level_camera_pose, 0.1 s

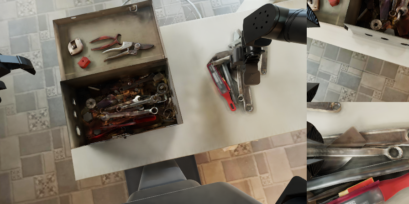R 377 738 263, 29 96 0, -96 29 0, 28. L -431 552 153, 0 100 1, -88 0 -47, 93. Camera 772, 0 99 14, 100 0 0
R594685316529596500404529500028 L392638288500600501412500453093

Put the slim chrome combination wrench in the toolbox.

R594686316529596501404529500025
